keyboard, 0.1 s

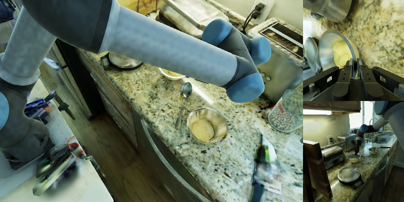R 148 571 513, -53 75 39, 61 66 -45, 8. Camera 620, 0 83 55, 100 0 0

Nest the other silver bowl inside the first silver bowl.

> x8
